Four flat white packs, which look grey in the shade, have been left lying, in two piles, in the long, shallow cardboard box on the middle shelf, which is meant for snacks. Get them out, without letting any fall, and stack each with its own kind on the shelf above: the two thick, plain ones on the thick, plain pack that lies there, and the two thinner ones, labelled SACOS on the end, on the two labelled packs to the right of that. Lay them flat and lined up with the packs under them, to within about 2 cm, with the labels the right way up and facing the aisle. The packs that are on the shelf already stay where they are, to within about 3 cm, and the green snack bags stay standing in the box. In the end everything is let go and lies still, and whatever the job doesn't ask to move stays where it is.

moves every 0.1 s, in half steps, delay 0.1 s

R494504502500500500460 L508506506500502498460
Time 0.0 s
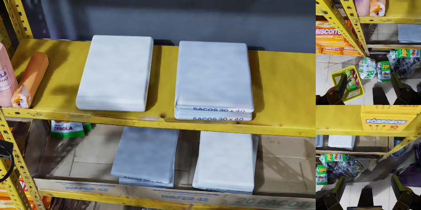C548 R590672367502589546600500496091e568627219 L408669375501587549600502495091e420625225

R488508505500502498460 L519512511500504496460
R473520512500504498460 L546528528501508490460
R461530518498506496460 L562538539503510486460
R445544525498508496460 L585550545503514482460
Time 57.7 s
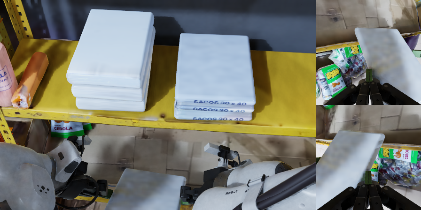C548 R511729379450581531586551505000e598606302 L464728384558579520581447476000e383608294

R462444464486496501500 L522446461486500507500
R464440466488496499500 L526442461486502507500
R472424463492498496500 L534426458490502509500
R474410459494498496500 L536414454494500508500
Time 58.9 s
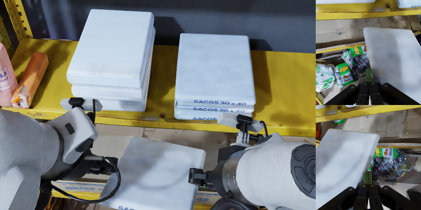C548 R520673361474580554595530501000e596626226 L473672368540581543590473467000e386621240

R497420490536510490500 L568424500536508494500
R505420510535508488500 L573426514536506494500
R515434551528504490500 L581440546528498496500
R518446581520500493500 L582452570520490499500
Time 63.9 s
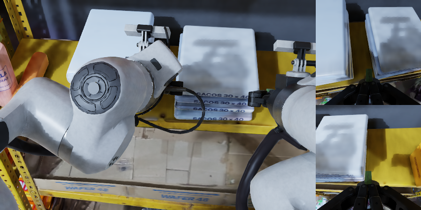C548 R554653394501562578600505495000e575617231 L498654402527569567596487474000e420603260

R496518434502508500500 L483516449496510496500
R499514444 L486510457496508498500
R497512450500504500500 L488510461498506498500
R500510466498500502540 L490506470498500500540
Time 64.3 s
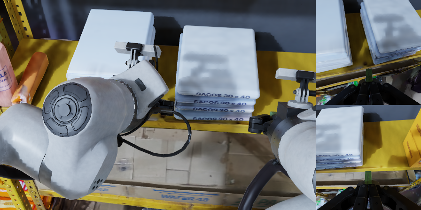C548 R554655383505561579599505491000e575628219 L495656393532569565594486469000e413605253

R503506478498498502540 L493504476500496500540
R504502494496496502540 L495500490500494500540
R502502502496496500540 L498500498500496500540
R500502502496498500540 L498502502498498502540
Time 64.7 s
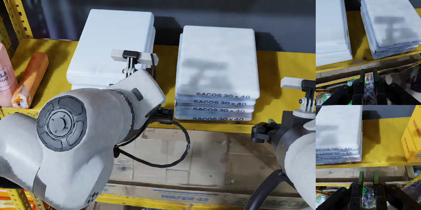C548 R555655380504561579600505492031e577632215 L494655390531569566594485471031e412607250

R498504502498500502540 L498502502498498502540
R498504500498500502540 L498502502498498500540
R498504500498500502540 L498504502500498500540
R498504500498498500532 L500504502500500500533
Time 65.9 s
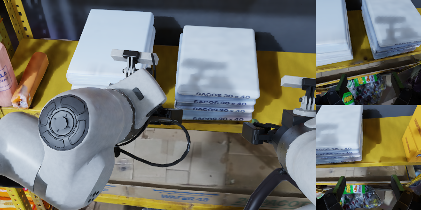C548 R555656380503562579600506492091e577631216 L494656390530569566595486471091e412607250

hold
hold
hold
hold
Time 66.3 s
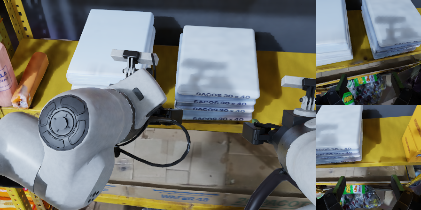C548 R555656380503562579600506492091e577631216 L494656390530569566595486471091e412607250

hold
hold
hold
hold
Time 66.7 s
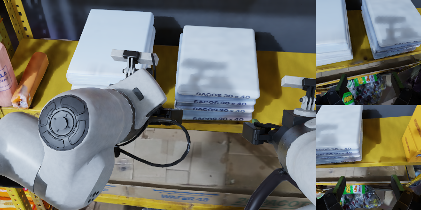C548 R555656380503562579600506492091e577631216 L494656390530569566595486471091e412607250

done
